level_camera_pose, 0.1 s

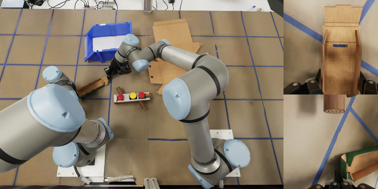R -201 927 418, -52 79 -32, -68 -61 -41, 0. L -393 947 304, 0 100 0, -53 0 85, 56. Camera 959, 1 95 31, 100 -1 0
R450732355448579468432439459000 L402737326500600500447500585056

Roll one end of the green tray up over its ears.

R448730353450581469431441458027
